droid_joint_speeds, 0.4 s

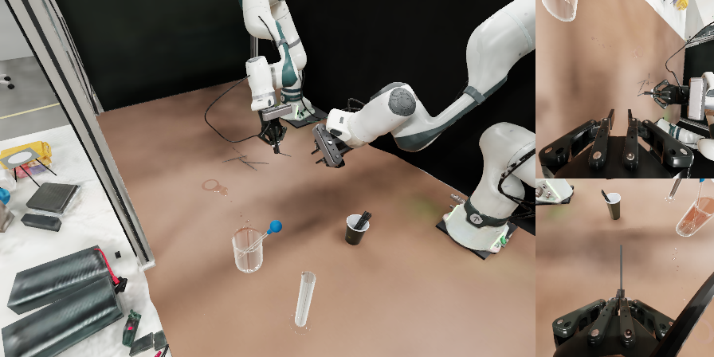R joints -27 25 68 -136 -10 161 -45, 393 -99 150, 0 42 -91, 100 -3 -1, 3. L joints -20 -9 -22 -142 -63 149 8, 379 120 246, 6 -62 -78, 0 -78 62, 30. Camera 924 659 789, -41 -64 -65, -84 54 0

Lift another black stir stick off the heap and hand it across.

[0.07, 0.17, 0.01, 0.03, 0.00, 0.19, -0.04, 1.00, -0.04, 0.16, 0.06, 0.09, -0.58, -0.09, 0.54, 0.67]
